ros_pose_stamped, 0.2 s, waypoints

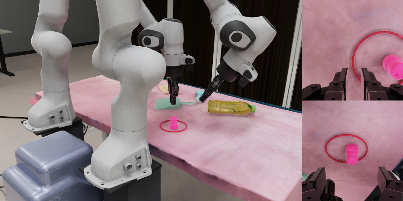R 335 -294 164, -19 54 -82, -94 -33 0, 60. L 342 -122 102, 2 -1 -100, -58 -81 0, 17. Camera -496 -880 517, 64 68 -35, 73 -69 -1
right_pose: {position: {x: 0.3350, y: -0.2943, z: 0.1640}, orientation: {x: -0.777, y: 0.553, z: 0.247, w: 0.174}}
right_gripper: {position: 0.0598}
left_pose: {position: {x: 0.3421, y: -0.1223, z: 0.1023}, orientation: {x: 0.952, y: -0.306, z: 0.014, w: 0.003}}
left_gripper: {position: 0.0169}

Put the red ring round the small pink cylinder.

right_pose: {position: {x: 0.3351, y: -0.2944, z: 0.1641}, orientation: {x: -0.777, y: 0.553, z: 0.247, w: 0.174}}
right_gripper: {position: 0.0600}
left_pose: {position: {x: 0.3353, y: -0.1153, z: 0.1039}, orientation: {x: 0.951, y: -0.310, z: -0.001, w: 0.001}}
